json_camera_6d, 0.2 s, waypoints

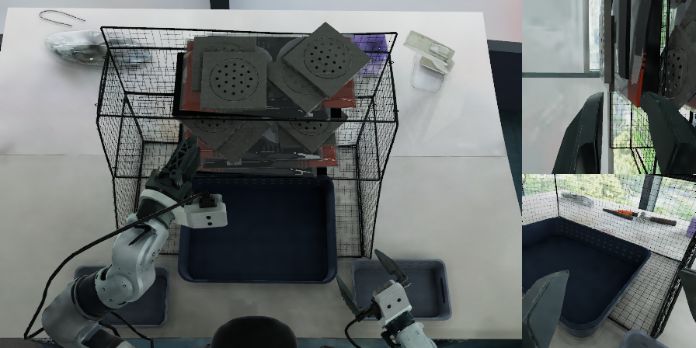R 181 171 1000, -51 -74 45, 85 -51 11, 82. L -99 -39 812, 40 -80 45, -2 48 88, 29. Camera 1147, 1 -39 -92
{"right": {"position": [0.181, 0.171, 1.000], "rotation": [-0.148, -0.436, -0.888, 0.850, -0.515, 0.111], "gripper": 0.082}, "left": {"position": [-0.099, -0.039, 0.812], "rotation": [0.916, 0.359, -0.179, -0.018, 0.482, 0.876], "gripper": 0.029}}

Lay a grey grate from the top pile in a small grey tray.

{"right": {"position": [0.181, 0.171, 1.000], "rotation": [-0.148, -0.436, -0.888, 0.850, -0.515, 0.111], "gripper": 0.082}, "left": {"position": [-0.100, -0.057, 0.809], "rotation": [0.932, 0.332, -0.149, -0.027, 0.473, 0.881], "gripper": 0.028}}
